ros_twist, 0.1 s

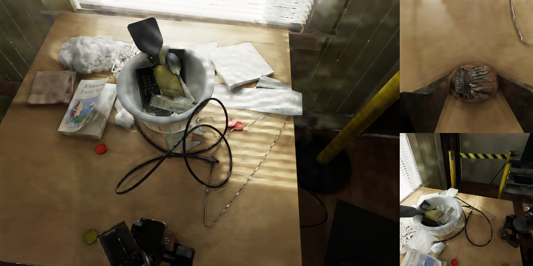R 257 110 16, 53 -8 -85, -13 -99 2, 67. Camera 152 2 765, 49 6 -87, 12 -99 0

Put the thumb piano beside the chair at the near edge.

twist: {linear: {x: 0.000, y: 0.000, z: 0.000}, angular: {x: 0.00, y: 0.00, z: 0.00}}
gripper: {position: 0.062}
